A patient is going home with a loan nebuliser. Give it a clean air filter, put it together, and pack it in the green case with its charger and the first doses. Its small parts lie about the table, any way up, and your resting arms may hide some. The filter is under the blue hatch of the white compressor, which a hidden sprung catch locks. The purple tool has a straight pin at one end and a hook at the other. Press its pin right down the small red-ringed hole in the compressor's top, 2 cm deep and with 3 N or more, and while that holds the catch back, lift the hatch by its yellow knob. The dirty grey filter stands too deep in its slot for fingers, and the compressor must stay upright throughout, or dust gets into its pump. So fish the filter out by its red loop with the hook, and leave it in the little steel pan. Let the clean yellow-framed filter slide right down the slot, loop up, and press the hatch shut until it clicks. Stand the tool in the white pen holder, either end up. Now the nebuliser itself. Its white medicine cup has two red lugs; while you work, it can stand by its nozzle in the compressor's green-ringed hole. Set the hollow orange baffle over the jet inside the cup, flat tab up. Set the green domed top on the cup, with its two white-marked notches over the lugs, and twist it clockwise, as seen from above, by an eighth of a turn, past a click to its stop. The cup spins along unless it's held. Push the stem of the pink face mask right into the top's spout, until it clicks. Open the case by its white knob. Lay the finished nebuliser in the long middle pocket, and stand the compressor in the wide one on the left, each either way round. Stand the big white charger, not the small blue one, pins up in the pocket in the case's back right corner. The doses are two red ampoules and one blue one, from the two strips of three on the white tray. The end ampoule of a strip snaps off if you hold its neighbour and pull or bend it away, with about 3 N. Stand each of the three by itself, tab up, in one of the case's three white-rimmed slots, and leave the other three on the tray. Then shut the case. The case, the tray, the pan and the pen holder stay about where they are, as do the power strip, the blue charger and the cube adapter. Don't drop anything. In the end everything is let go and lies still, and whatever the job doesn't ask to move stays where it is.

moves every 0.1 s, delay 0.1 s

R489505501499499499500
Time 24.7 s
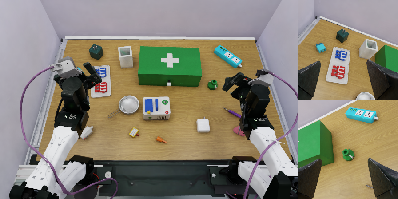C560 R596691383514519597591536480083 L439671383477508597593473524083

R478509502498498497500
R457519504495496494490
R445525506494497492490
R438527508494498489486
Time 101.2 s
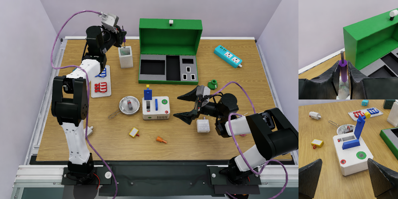C560 R532704361403498526526500597082 L477680447552501585585500448013

L500496500
L500497500
L500498499
hold
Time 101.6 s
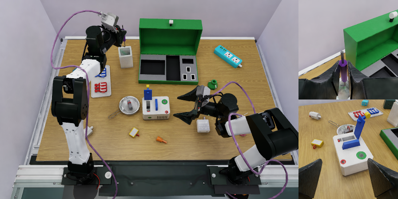C560 R532704361403498526526500597082 L477679447552499585585500448013

hold
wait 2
L500511500
L500522500
L498538500
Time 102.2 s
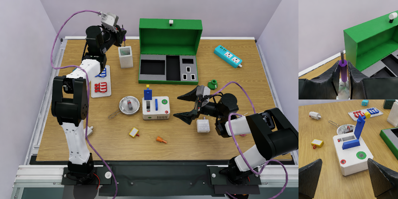C560 R532704361403498526526500597082 L477678447552497585585501448013

L496556500498499500490
L496569500496499500490
L496569499496499500490
L496559499
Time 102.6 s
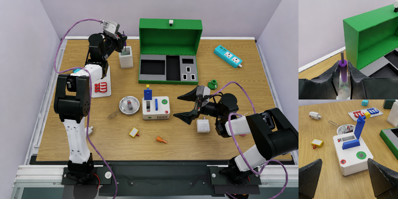C560 R532704361403498526526500597082 L477696447552499585585500448013

L496549498
L496537498
L495531498
L495522497
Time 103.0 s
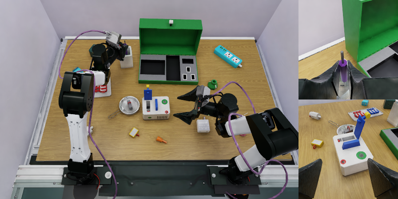C560 R532704361403498526526500597082 L477705447552498585585501448013

L495516497
L495514496
L495515496
L495517496497499500528
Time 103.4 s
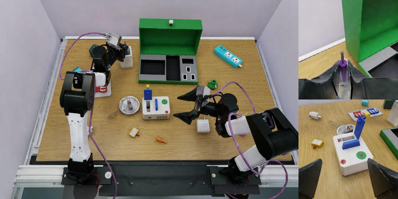C560 R532704361403498526526500597082 L477704448552496585585502448013

L495518496496499500528
L496517497496499500525
L497513498497500500500
L498508499
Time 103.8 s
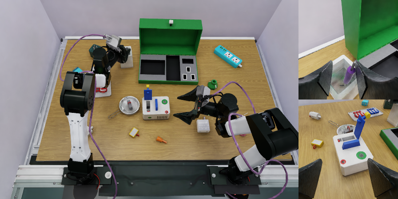C560 R532704361403498526526500597082 L477708446552498585585501448040

L499503500
hold
hold
hold
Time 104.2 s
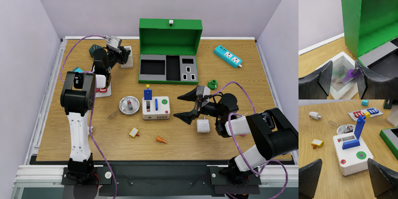C560 R532704361403498526526500597082 L476709446552498585585500448040

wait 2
L495496491500500500516
L491492483500500500516
L487486471499501501516
L485477464498501502505
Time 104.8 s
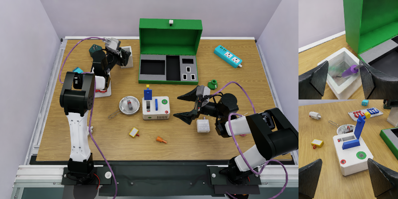C560 R532704361403498526526500597082 L474710443551499586586500449057

L498470452493506509500
L511464444490511516500
L521465439488514521507
L524474436486516524507
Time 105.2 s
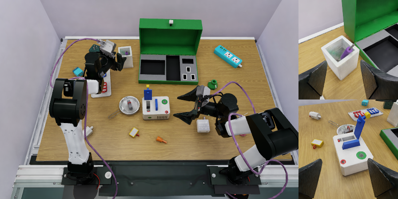C560 R532704361403498526526500597082 L470700430553509584584505447061

L528496426481519529519
L528516416475521534514
L527523403473526541512
L526518394473530546500
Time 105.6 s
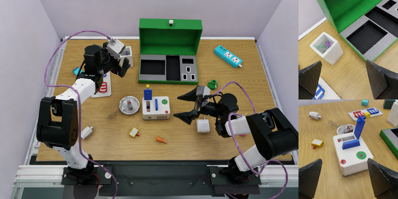C560 R532704361403498526526500597082 L478697410560537571570517431080

L522511396478533547500
L516510398481535548500
L508517400483537547500
L502521402484538547500
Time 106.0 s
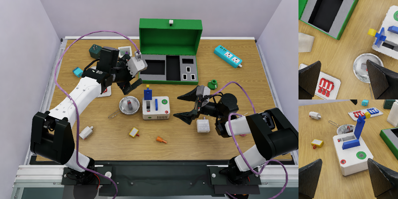C560 R532704361403498526526500597082 L489698384557571542533527410082

L498524407486538545500
L497524412488539543500
L496528420490538540500
L495533427491537538500
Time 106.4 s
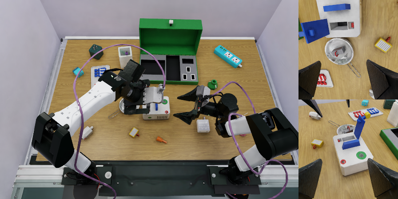C560 R532704361403498526526500597082 L494706359536592515485522404082

L494537437492533534500
L490541444492529532500
L486535456494522526500
L485526467495517521500
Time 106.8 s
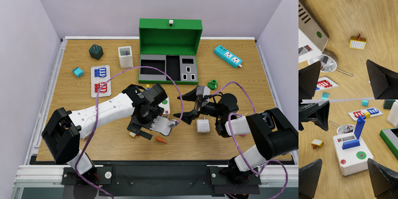C560 R532704361403498526526500597082 L497718342512599503452508413082

L485513480497510514500
L486504487497506510500
L486501490497504508500
L486501489497503507500
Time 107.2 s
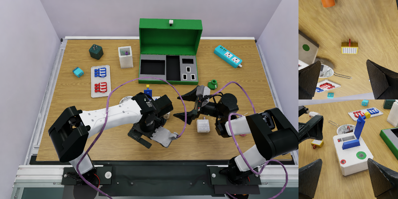C560 R532704361403498526526500597082 L497721340506600503446506416082

L486501489497503507500
L486501489497503507500
L488500490497503506500
L490499491497502505500
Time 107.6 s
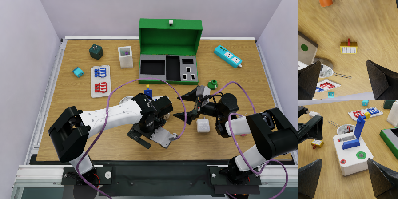C560 R532704361403498526526500597082 L495721339504600502445504417082

L492499494498501504500
L495499497
L498499499
hold
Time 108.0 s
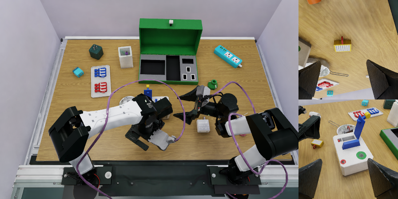C560 R532704361403498526526500597082 L493721337500600500444500417082

hold
L502500501
L502500501
L502500501
L502500501
L502500501
L502500501
hold
L501510503501499499466
L500521505501499499466
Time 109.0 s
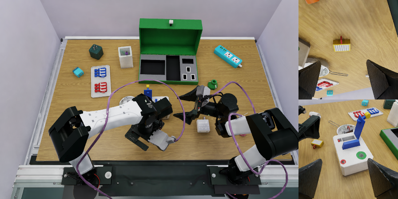C560 R532704361403498526526500597082 L493721337500600500444500417072

L499534506501498500467
L500541508501498500490
L503537509502498499494
L505531509502499497500
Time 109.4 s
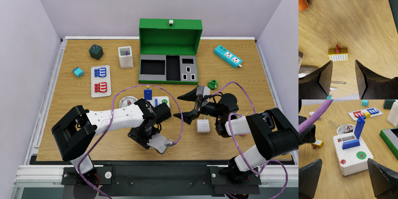C560 R532704361403498526526500597082 L491732336496600498444497417040

L506521510503498496500
L506516509502499496500
L504511507502499498500
L502507506
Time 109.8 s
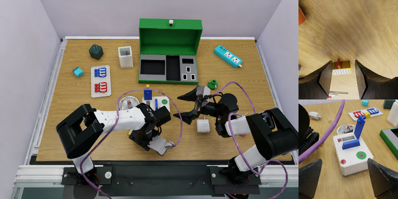C560 R532704361403498526526500597082 L493737338499600500444499417040

L501504505501498499472
L500503504500498499472
L499503504500499499480
L498503503
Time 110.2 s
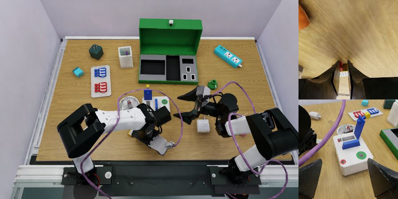C560 R532704361403498526526500597082 L493738338500600501444501417012

L498502502
hold
hold
L500501501500500500488
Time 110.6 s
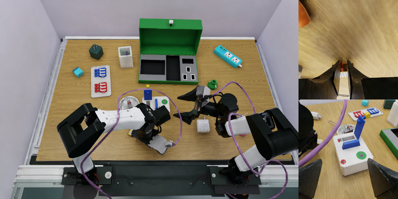C560 R532704361403498526526500597082 L493738339500600501445501417012

L500501501500500500488
L500501501500500500495
hold
hold
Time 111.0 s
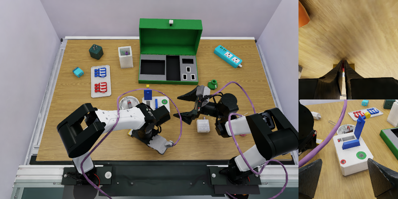C560 R532704361403498526526500597082 L492738339500600501444501417003

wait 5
L498490500
L495479500
L485462500500499499498
L476445501500498497498
L466426501501496494498
L460416500500496492498
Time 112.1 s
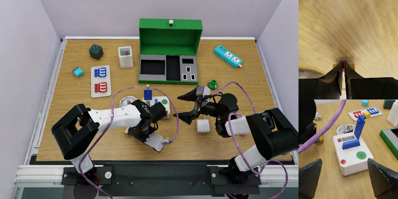C560 R532704361403498526526500597082 L485726342503600503448504414003

L459422498498493489498
L461432495496491486498
L474450496494485478498
L488462499494480470498
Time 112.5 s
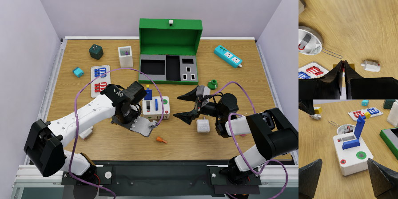C560 R532704361403498526526500597082 L474709345513599505461510409003

L504472504494477461498
L516477509496476454498
L525480513497478449498
L529482515497480447498
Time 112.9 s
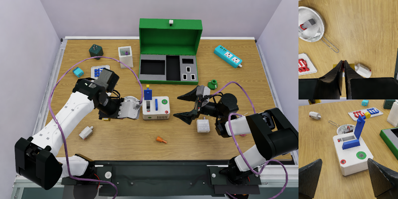C560 R532704361403498526526500597082 L469706349543590509493514401003

L532478519499484447498
L534474521501488447498
L533470522503493448498
L532467522504497449498
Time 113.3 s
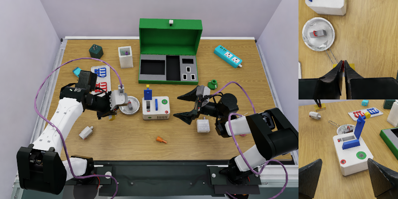C560 R532704361403498526526500597082 L473707356576561521522506403003

L530464523506502452498
L528464523506506455498
L526465522507510460498
L523465521508513464498
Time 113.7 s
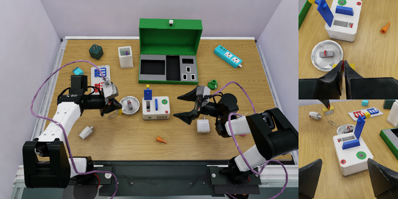C560 R532704361403498526526500597082 L478705363591533525527498404003

L525465518509517470498
L526465517511519475498
L538469512511519481498
L549474507511517486498
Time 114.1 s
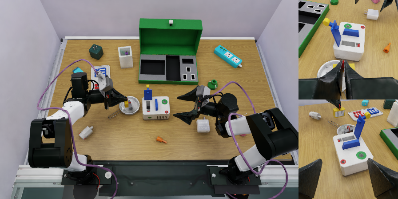C560 R532704361403498526526500597082 L483703372598509520520495402003

L563480501510516489498
L569486499509512492498
L552493500508506494498
L532496504508501495498
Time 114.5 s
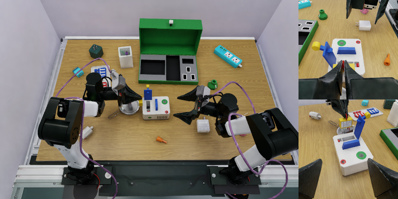C560 R532704361403498526526500597082 L502705370600502503503497400003

L514500507507498496498
L508506506505498497498
L506501502504499497498
L505495500504500498498
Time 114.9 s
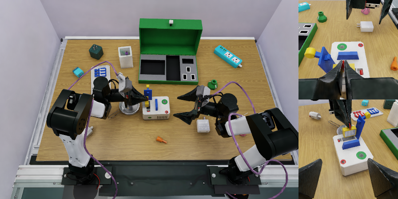C560 R532704361403498526526500597082 L504710372600499505505500400003

L505490500504500498498
L505490500503500498498
L505490500503500498498
L505490500
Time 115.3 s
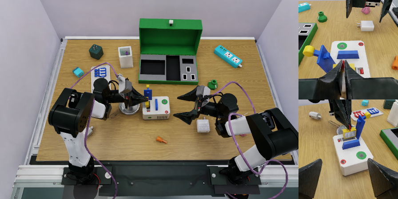C560 R532704361403498526526500597082 L504709372600499505505502400003

L505492500
L504494500
L503496500
L501497500
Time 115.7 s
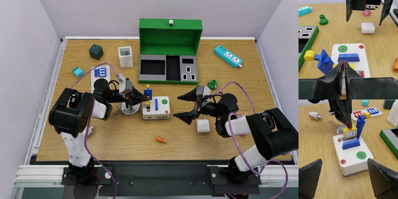C560 R532704361403498526526500597082 L505708372600498506506503400003

L501497500
L500498500
L500498500
L500498500
L500498500
L500498500
L500498500
L500498500
L500498500
L500498500
L502498498499501504498
L503498496498502507498
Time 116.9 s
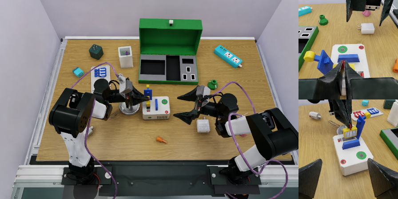C560 R532704361403498526526500597082 L505708372600499505505502400003

L503502496498502507498
L502509498498501506498
L500518499496500505498
L500518499495500504498
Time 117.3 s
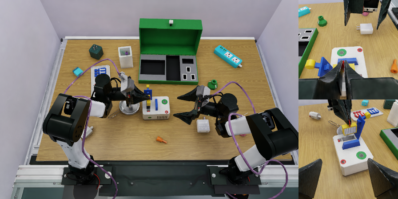C560 R532704361403498526526500597082 L506706371600502504504504400003

L500513500497500503498
L501510501
L500508501
L501507502
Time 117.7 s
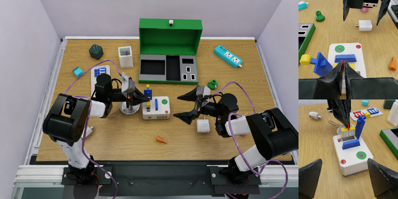C560 R532704361403498526526500597082 L506708371600504504504502400003

L501506501
L501505501
L500505501
L500504501
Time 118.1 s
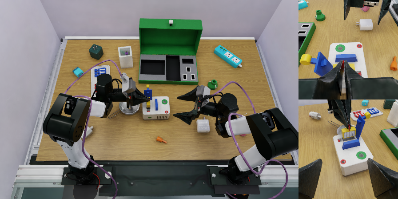C560 R532704361403498526526500597082 L506708371600505504504502400003

L500502500
hold
hold
hold
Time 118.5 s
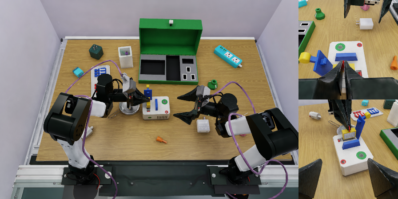C560 R532704361403498526526500597082 L506709371600505504504501400003

L500502500499500500498
L500505500
L500508500497500500498
L500509500497500500498
L498508500
L497507500501500499498
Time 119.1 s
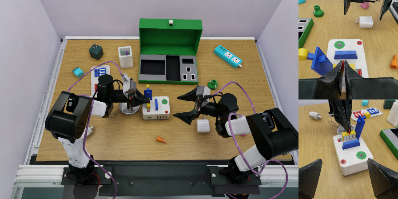C560 R532704361403498526526500597082 L506712371600506504504498400003

L497504500
L497502500
L497500499
L497500499
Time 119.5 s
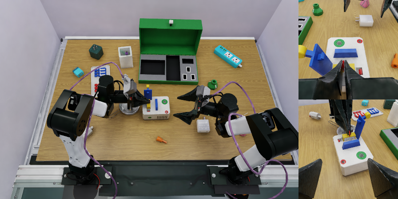C560 R532704361403498526526500597082 L506713371600506504504498400003

L497500499
L497500499
L498500499
L498500498
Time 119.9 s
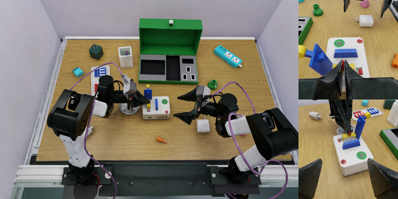C560 R532704361403498526526500597082 L506713371600505504504500400003

L498500498
L498500499
L498501499
hold
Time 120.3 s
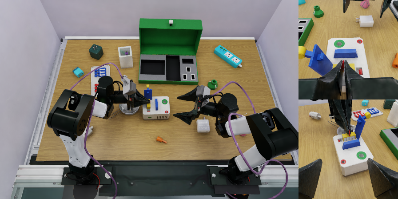C560 R532704361403498526526500597082 L506713371600505504504501400003

hold
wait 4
L500501499499500500524
L500501499499500500524
L500501499499500500521
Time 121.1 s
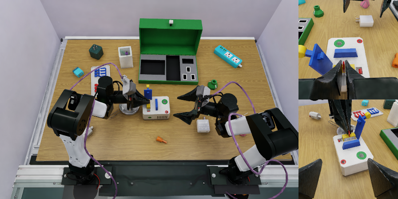C560 R532704361403498526526500597082 L505713371600505504504500400025

L502500499
L502499499
L502500499
L502499499
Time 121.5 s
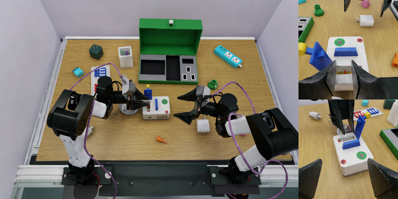C560 R532704361403498526526500597082 L505713371600505504504500400026

L494492499
L486484499
L478476499496496502500
L473469500492492504500
L470469500482483508500
L468474501471476512500
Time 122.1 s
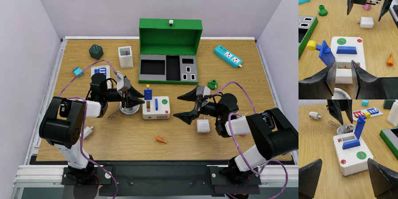C560 R532704361403498526526500597082 L498705371599507511511494401026

L465479506462469516500
L462482508457464519500
L461489507454462522511
L461495502452462524511
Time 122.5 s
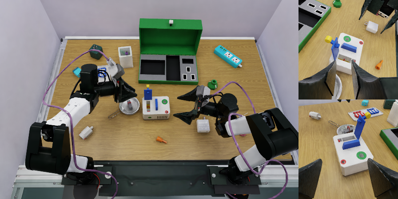C560 R532704361403498526526500597082 L489694374590527533541470414029

L468499504453461528515
L475500507456460530508
L485505512462458533513
L490509514467457536509
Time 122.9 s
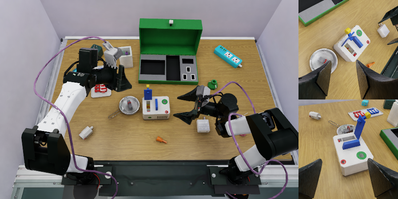C560 R532704361403498526526500597082 L484688380566561545574458448046

L490508517477455538514
L487502521486454540509
L497501519495460535505
L509501517500466530500
